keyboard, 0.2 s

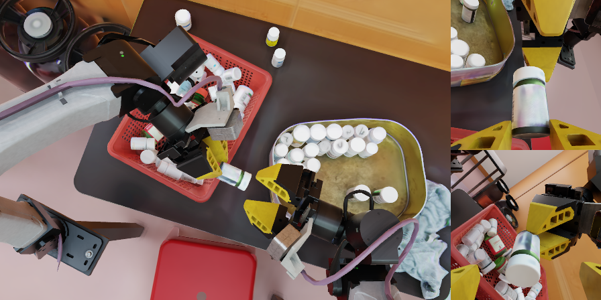R 56 584 54, -92 2 39, 19 -84 50, 75. L -8 585 100, 64 51 -58, -29 -53 -79, 28. Camera 768, 1 98 21, 100 -1 0

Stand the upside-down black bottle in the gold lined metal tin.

R> a6 r1 w3 L> f1 w1 x5
